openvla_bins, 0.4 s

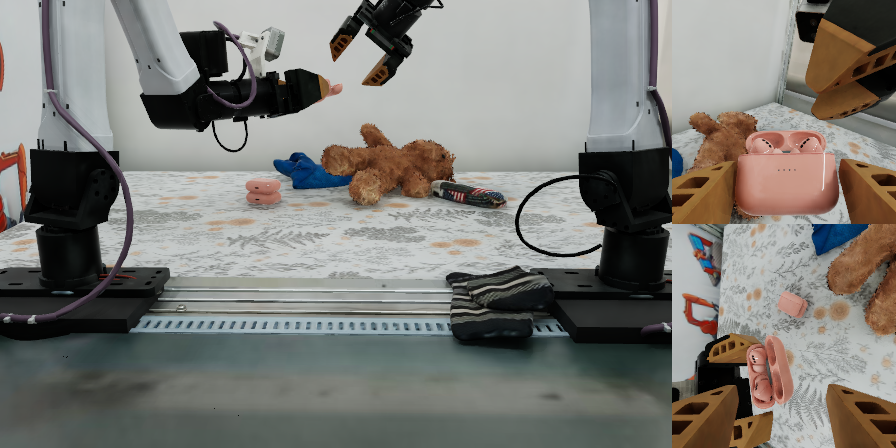R 27 -251 951, -59 57 57, 78 58 23, 53. L -38 -212 953, 85 -20 49, 50 5 -86, 60. Camera 263, 0 -96 -27

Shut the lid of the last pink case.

121 135 129 129 119 134 146 127 128 129 122 137 127 138
